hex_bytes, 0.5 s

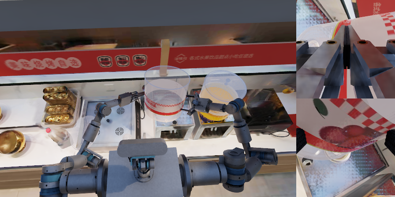R 246 1069 699, -56 63 53, 39 -37 85, 93. L -30 1099 801, 77 33 55, 21 -94 26, 0. Camera 1613, 0 82 57, 100 0 0

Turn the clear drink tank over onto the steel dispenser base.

6AA85F7FD6D979775F0027D682E969859850873FFF
